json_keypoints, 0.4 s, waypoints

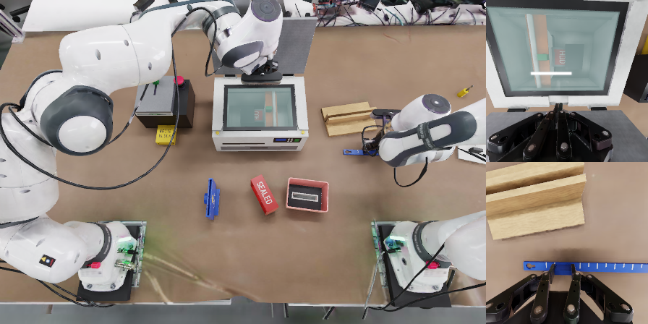R 336 -447 23, 1 2 -100, -4 -100 -2, 36. L 574 -5 187, 23 0 -97, 1 100 0, 1. Camera -14 35 938, 32 2 -95, 0 -100 -2
{"right": {"points": [335.1, -449.4, 143.4, 337.3, -418.9, 24.1, 335.3, -474.9, 22.9]}, "left": {"points": [546.6, -5.7, 303.4, 574.5, 5.0, 186.7, 574.4, -15.8, 186.6]}}

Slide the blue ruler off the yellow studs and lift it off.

{"right": {"points": [335.1, -449.4, 143.4, 337.4, -405.7, 24.4, 335.2, -488.0, 22.6]}, "left": {"points": [546.6, -5.7, 303.4, 574.4, 4.8, 186.7, 574.3, -15.6, 186.6]}}
